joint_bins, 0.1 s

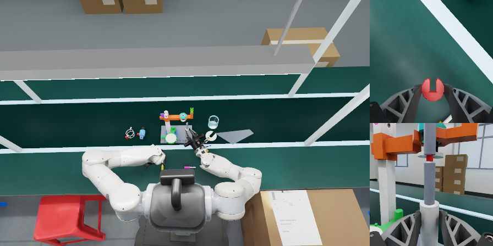R joints -57 -53 10 -80 42 -33 -26, 519 -49 139, 88 48 4, 48 -88 4, 22. L joints 16 -42 21 -113 -149 -39 69, 345 187 67, 26 20 -94, 77 -63 8, 28. Camera -152 -30 1395, 50 0 -86, -2 -100 -1

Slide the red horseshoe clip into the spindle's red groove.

128 128 128 128 128 128 128 0 126 129 137 120 147 124 122 0
